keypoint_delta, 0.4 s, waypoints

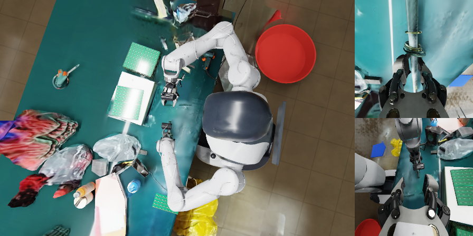R -52 1206 162, -8 50 -86, -97 15 18, 50. L -67 1467 -38, 1 98 18, 100 0 -8, 17. Camera 1505, 0 100 7, 100 0 0

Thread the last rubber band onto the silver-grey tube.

R500500500504499499495500501 L501512501483501501517501498
